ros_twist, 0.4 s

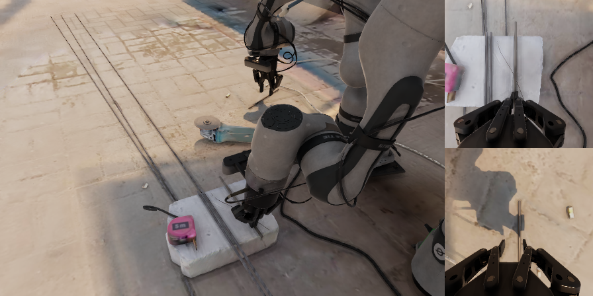R 133 -711 47, -1 2 -100, 62 -78 -2, 47. L 400 30 88, 5 -20 -98, -97 -25 1, 7. Camera 586 575 742, -16 -79 -60, -98 20 0

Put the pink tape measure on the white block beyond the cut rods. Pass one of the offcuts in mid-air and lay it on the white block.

right_twist: {linear: {x: 0.003, y: 0.002, z: -0.003}, angular: {x: 0.00, y: 0.00, z: 0.00}}
right_gripper: {position: 0.047}
left_twist: {linear: {x: -0.001, y: 0.000, z: 0.005}, angular: {x: 0.00, y: 0.00, z: 0.00}}
left_gripper: {position: 0.000}
